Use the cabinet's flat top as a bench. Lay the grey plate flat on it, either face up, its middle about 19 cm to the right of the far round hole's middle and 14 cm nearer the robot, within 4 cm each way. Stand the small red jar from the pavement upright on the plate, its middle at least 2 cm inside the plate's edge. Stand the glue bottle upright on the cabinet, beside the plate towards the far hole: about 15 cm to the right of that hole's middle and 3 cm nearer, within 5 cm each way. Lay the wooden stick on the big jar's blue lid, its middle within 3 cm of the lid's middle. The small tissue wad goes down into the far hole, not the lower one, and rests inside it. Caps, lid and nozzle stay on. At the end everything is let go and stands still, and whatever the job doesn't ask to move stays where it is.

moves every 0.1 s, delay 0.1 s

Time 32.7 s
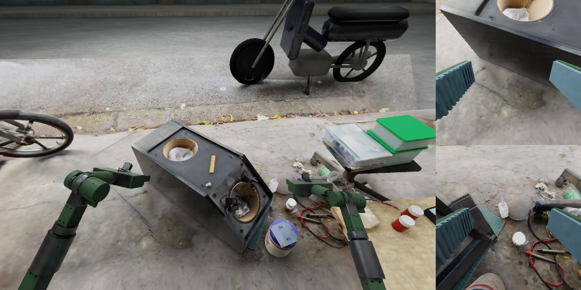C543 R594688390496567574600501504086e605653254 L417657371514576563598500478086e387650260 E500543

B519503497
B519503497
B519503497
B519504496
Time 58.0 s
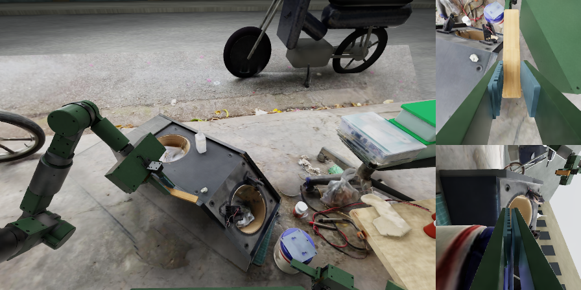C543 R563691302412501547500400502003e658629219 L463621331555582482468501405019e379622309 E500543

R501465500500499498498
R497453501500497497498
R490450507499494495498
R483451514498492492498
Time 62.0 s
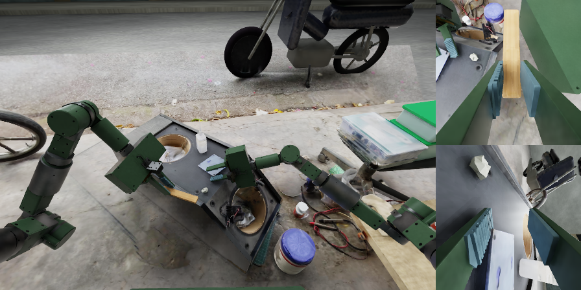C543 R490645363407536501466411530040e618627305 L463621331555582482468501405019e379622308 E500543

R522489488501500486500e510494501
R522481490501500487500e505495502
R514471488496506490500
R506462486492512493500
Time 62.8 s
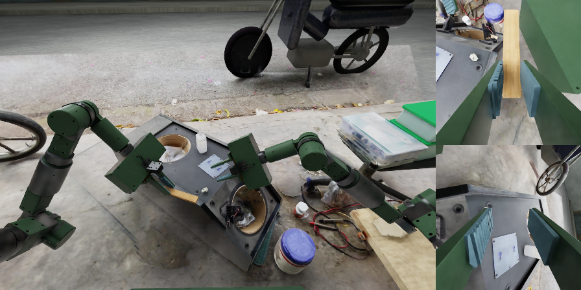C543 R495623347419557512461431561040e620622309 L463621331555582482468501405019e379622308 E500543

R487469481483525504500
R486470482483525504500
R488477483484523505500e437524488
R489481484485522507500e433531477
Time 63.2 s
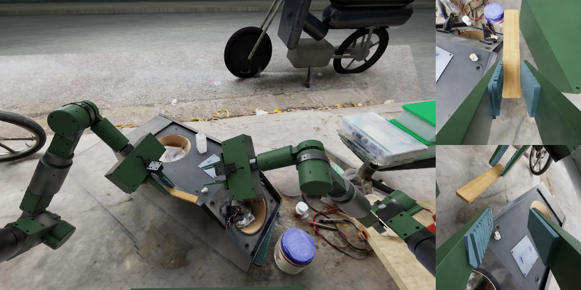C543 R488612336423559524488450586040e604626310 L463621331555582482468501405019e379622308 E500543

R492491489486517508500
R496497494490511507500
R501502496488513507500e455531457
R501503493485514508500e441536441
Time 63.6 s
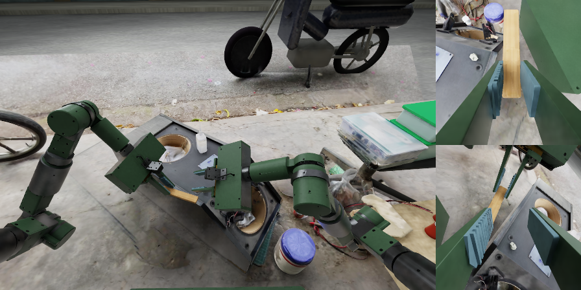C543 R483609329423557528508465593040e585635300 L463621331555582482468501405019e379622308 E500543

R506505491480514509500
R512507491477515508500
R513507496481513505500e445508450
R513506499485510503500e458501464
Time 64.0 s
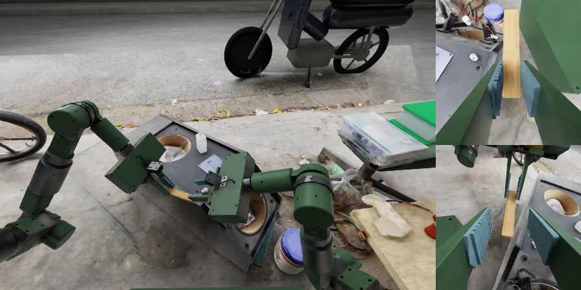C543 R482610322420555526524490596040e564645280 L463621331555582482468501405019e379622308 E500543

R512507502490507501500
R510507505494505500500
R510507507496504500500
R511507507496504500500
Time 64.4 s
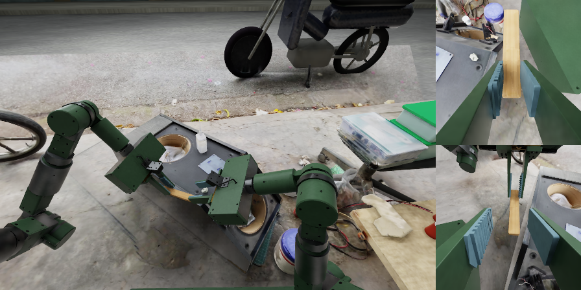C543 R483609321420555525528497596040e555645273 L463621331555582482468501405019e379622308 E500543

R511507506496505499500
R510507506496505499500
R506505504497503500500
R504503502
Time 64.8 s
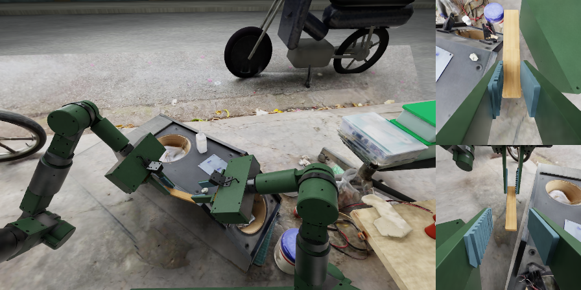C543 R485610322421556526530499595040e555645272 L463621331555582482468501405019e379622308 E500543

R503502501
R501501501
hold
hold
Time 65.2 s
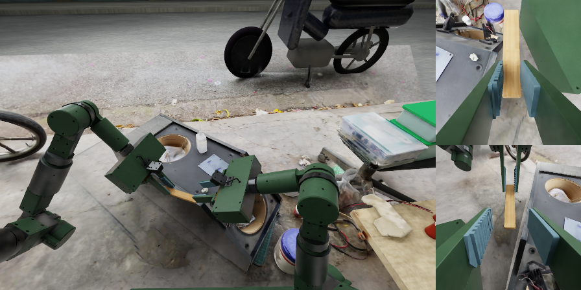C543 R485611323421556526531500595040e554645271 L463621331555582482468501405019e379622308 E500543

R494506502
R488512505
R483518506e487503477
R481523506e486503473
R485518503
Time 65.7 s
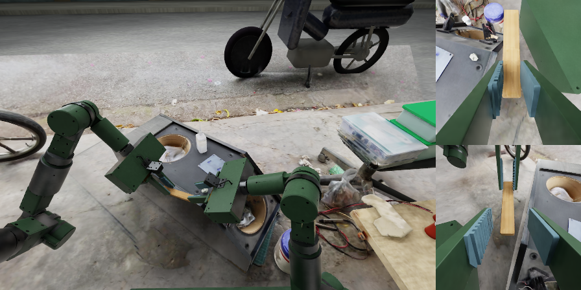C543 R480616325422556526532500595040e552646267 L463621331555582482468501405019e379622308 E500543

R492513502
R496507501
R499502501
hold
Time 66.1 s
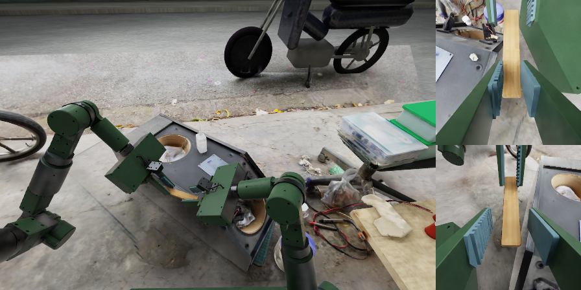C543 R476621326421556526532501595040e552647262 L463621331555582482468501405019e379622308 E500543

hold
R500500500500500500469
R500500500500500500469
R500500500500500500485
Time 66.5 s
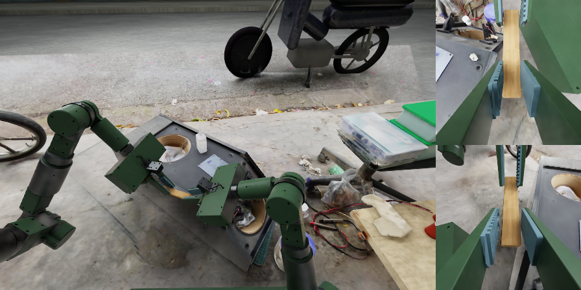C543 R477621326421556526532501595022e552647262 L463621331555582482468501405019e379622308 E500543

R499500500500500500491
R499501500500500500491
R500501500500500500491
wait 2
L500500500500500500527
L500500500500500500527
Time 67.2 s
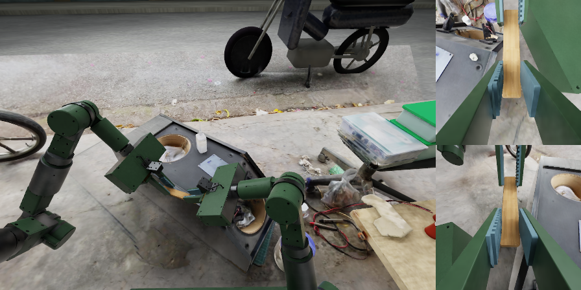C543 R476621326421556526532501595019e552647262 L463621331555582482468501405025e379622308 E500543

R503500499 L499500501500500500515
R506500498 L498500501
R520501494 L492498503
R534502489 L485497505e483492501
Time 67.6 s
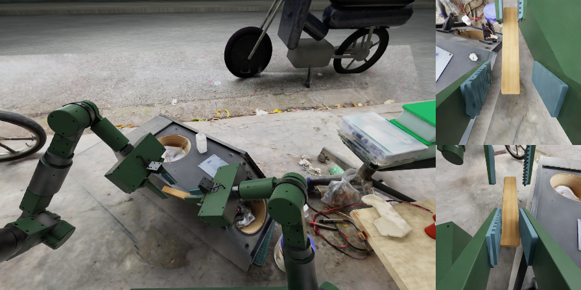C543 R479621325421556526532500595019e553648262 L462621331555582482468501405045e378622309 E500543

R548511493500496500490e519509491 L482494509500498501500e480488502
R557520498500492500490e528510494 L481491512499496502500
R561524501500491500490 L490488514499492503500
R560526502500490500490 L499486516499489504500
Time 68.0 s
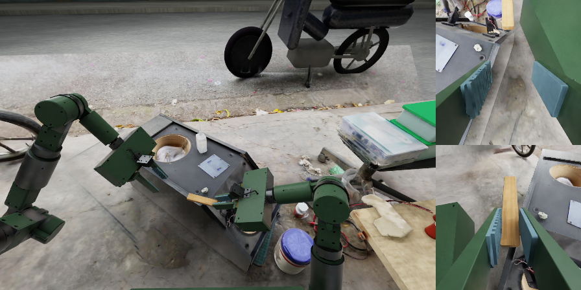C543 R500626323419555520524500597019e563652259 L455618335554583483472499404045e373617310 E500543

R560527501499490500490 L506485518499486505500
R559528499499490499490 L510484520499483505500
R554526499500491499490e561505498 L513491517499484505500e509483515
R549524499500492500490e562502496 L516498515499485506500e510486513
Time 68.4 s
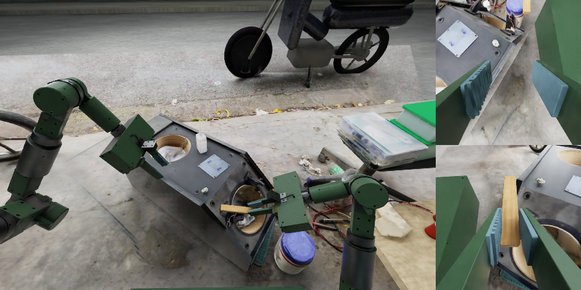C543 R525637323417556507508500600019e583655260 L458612343551586493495495400045e376611316 E500543

R539519499499494499490 L514502511500489505500
R526513499499496499490 L513504507500493503500
R530516499500495500490 L514509505499491504500
R538520498500494500490e547495493 L516511504500490504500
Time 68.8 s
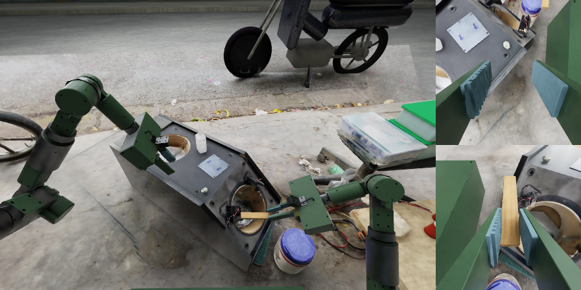C543 R540645323417556499499500600019e602655259 L464614347545589500513494401045e381608319 E500543

R548527498500492499490e558491491 L521517503500487505500
R555533497500491499490 L525522503499484507500
R555536497499492500490 L527525502499483508500
R554538498499492500490e545485495 L528527501500481508500
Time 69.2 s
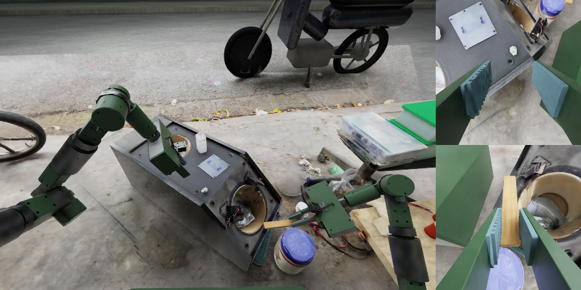C543 R561657322418556489486500599019e621651256 L474621349536593509535495406045e390610321 E500543

R550540498499492500490e545483497 L525525499500484507500
R548543498500492500490 L521521498500487506500
R530544497500494500490 L515515499500491504500
R513544496499497499490 L510510499500494502500
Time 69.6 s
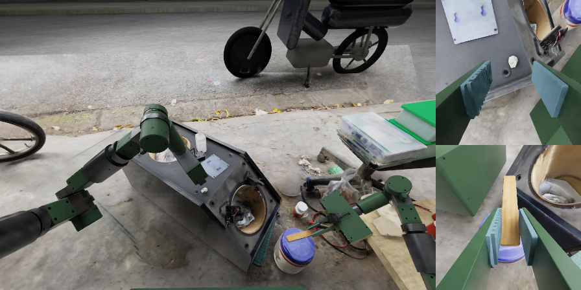C543 R582676321420555479474500597019e634646254 L484631349524596515556499417045e403612321 E500543

R501532496e505498498 L505505499500497501500e513508495
R495520497e504499497 Le509507495
R495512497
R496508498
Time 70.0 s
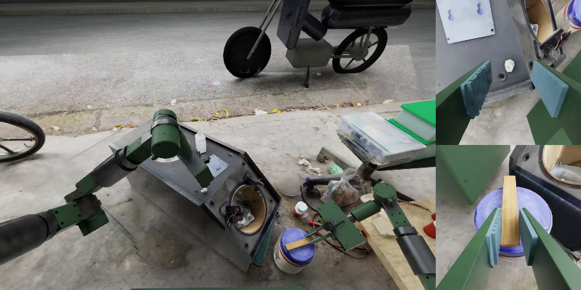C543 R582688319420556477472501596019e636646254 L485633349521596516559500419045e407614319 E500543

R498504499
hold
hold
hold
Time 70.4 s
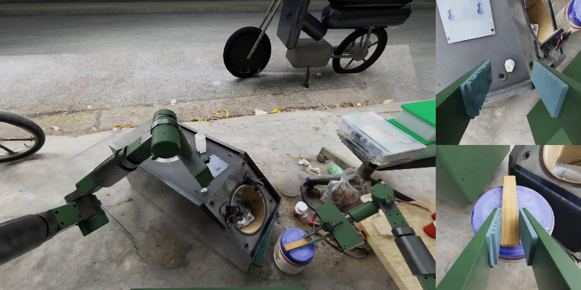C543 R581689319420556477472501596019e635646254 L485633349521596516559500419045e407615319 E500543

R500500500500500500540 L500506501
R500500500500500500540 L501513502
R502493501500500500540 L503523503
R503486501500500500527 L503530504
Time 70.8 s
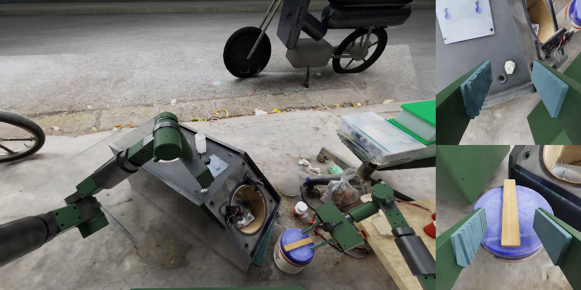C543 R581688319420556477472501596061e635646254 L486637349522596516559500419045e407617317 E500543

R508480507500502499510 L502529503e506524482
R513476513500505498500 L501527501e510525480
R523488527499512494500 L501519499
R531501539498519490500 L500511500
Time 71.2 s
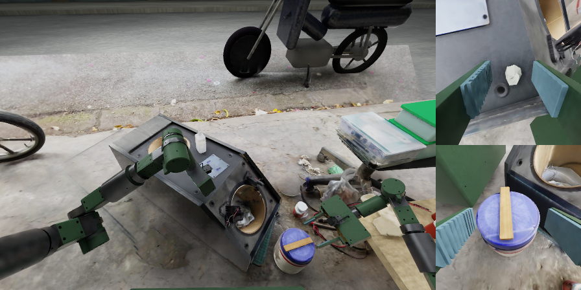C543 R586681323421558481479503598079e638644255 L487649350521597515559500419045e408624311 E500543

R531511541498521489500e513492502 L500507500e507510491
R529518539498521489500e510494501 L500506500e510511489
R520520528499517492500 L501504499
R511519518500512495500
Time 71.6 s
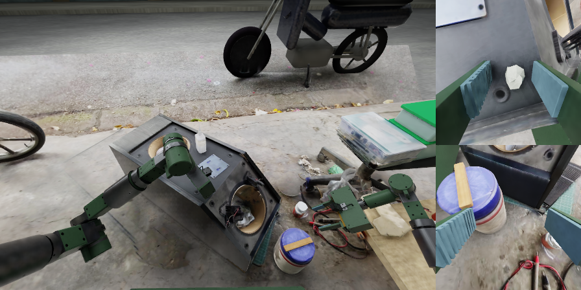C543 R598686340428570503510506599079e642642256 L486652351521596516559500419045e410628308 E500543

R513524523499515493500
R516530529499518492500 Le508505494
R518532534500520491500 Le509506493
R520534538499522490500
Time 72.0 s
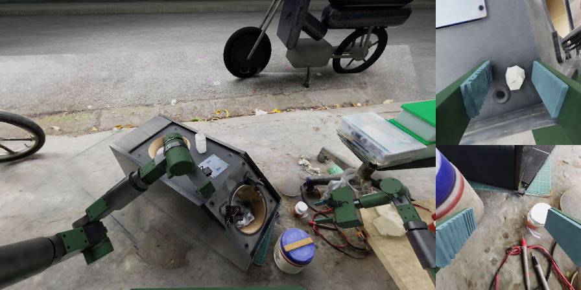C543 R605697352439577519535505594079e639643256 L487652351521596516559500419045e411629307 E500543

R516525530500517493500
R510516520501511496500e496501505
R505508510500505498500e501499503
R501501502
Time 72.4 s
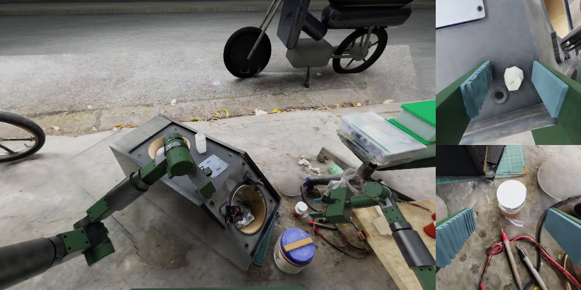C543 R610708363452582530555501583079e635645258 L487652351521596516559500420045e412629307 E500543

hold
hold
hold
R494509503 L500500500500500500461
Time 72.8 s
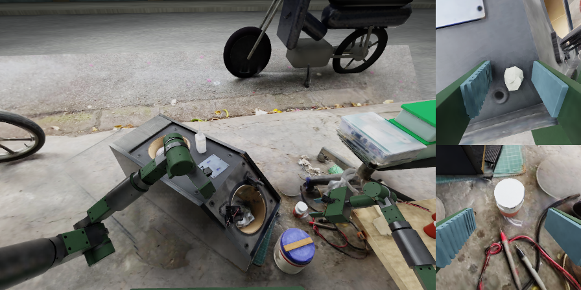C543 R610708363453583530555501583079e635645259 L487652351521596516559500419045e412630306 E500543

R489518507 L500500500500500500461
R482529511 L500500500500500500478
R477537515
R480531513
